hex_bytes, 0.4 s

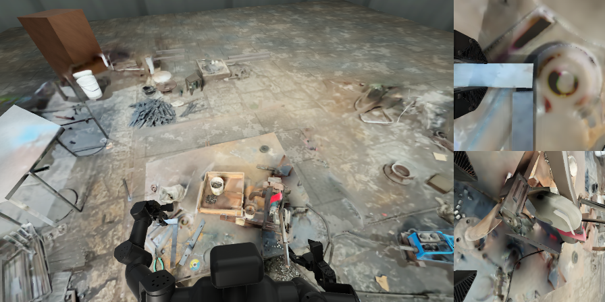R 338 1065 339, -21 58 79, 96 -1 27, 108. L -444 1281 545, 17 99 2, 11 0 -99, 32. Camera 1299, -2 73 68, 100 3 0

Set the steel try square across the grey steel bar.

80080080080080080000086A81F72A81781179AFFF
